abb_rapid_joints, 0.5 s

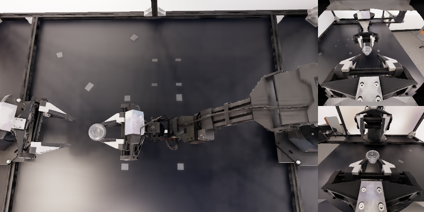R joints 2 34 19 3 -40 -2, -15 142 85, -2 97 -23, 100 2 0, 32. L joints -9 -48 85 -16 -14 14, -22 215 139, -8 -91 -40, -100 9 1, 60. Camera -135 -33 787, 27 2 -96, 0 -100 -2
T_ROB_R: MoveAbsJ [1.7,34.4,18.7,2.5,-39.8,-2.0], vmax, fine, tool0;
T_ROB_R: g_MoveTo 32.0;
T_ROB_L: MoveAbsJ [-9.5,-48.0,85.4,-16.0,-14.1,13.9], vmax, fine, tool0;
T_ROB_L: g_MoveTo 60.2;

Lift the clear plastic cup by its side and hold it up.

T_ROB_R: MoveAbsJ [1.7,34.6,18.7,2.5,-40.0,-1.8], vmax, fine, tool0;
T_ROB_R: g_MoveTo 26.7;
T_ROB_L: MoveAbsJ [-4.5,-36.0,83.3,0.4,-21.9,-0.2], vmax, fine, tool0;
